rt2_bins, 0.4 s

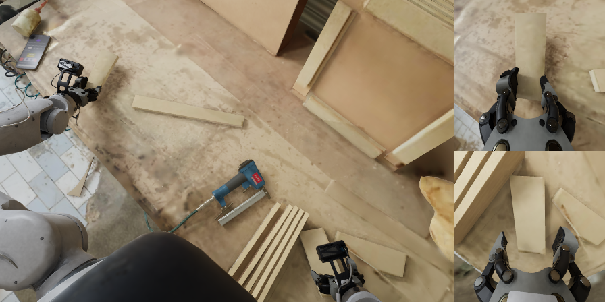R 361 -243 67, 28 31 -91, 81 -58 5, 98. L 304 735 46, 71 41 -57, 44 -90 -9, 39. Camera 205 4 915, 25 22 -94, 66 -75 0

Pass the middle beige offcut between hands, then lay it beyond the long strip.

0 128 128 128 128 128 128 47 129 128 128 128 128 128 254
